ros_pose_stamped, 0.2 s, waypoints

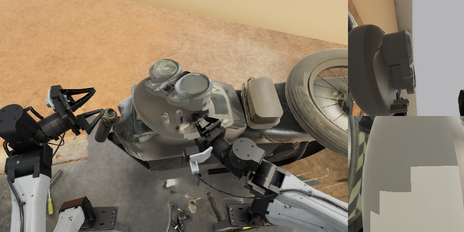R 223 -71 61, 78 61 -11, 9 6 99, 76. L 255 213 139, 61 -79 -3, 0 -3 100, 98. Camera -85 9 632, 51 -2 -86, -2 -100 1
right_pose: {position: {x: 0.2228, y: -0.0710, z: 0.0609}, orientation: {x: 0.329, y: 0.669, z: 0.600, w: 0.290}}
right_gripper: {position: 0.0756}
left_pose: {position: {x: 0.2548, y: 0.2128, z: 0.1392}, orientation: {x: 0.680, y: 0.224, z: 0.234, w: 0.658}}
left_gripper: {position: 0.0981}

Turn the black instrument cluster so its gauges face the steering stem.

right_pose: {position: {x: 0.2265, y: -0.0840, z: 0.0921}, orientation: {x: 0.329, y: 0.643, z: 0.614, w: 0.318}}
right_gripper: {position: 0.0351}
left_pose: {position: {x: 0.2441, y: 0.2086, z: 0.1380}, orientation: {x: 0.674, y: 0.220, z: 0.208, w: 0.673}}
left_gripper: {position: 0.0982}
